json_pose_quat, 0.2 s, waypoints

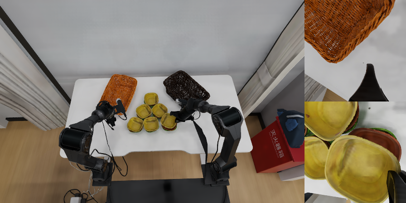R 286 -113 102, 2 31 -95, -10 -94 -31, 4. L 290 289 159, 30 16 -94, -85 -41 -33, 48. Camera -188 31 1152, 50 1 -87, 0 -100 -1
{"right": {"position": [0.286, -0.113, 0.102], "rotation": [0.158, -0.986, 0.052, -0.001], "gripper": 0.004}, "left": {"position": [0.290, 0.289, 0.159], "rotation": [0.146, -0.836, 0.522, -0.086], "gripper": 0.048}}

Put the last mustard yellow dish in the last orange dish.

{"right": {"position": [0.295, -0.120, 0.080], "rotation": [0.158, -0.987, 0.004, 0.000], "gripper": 0.000}, "left": {"gripper": 0.050}}
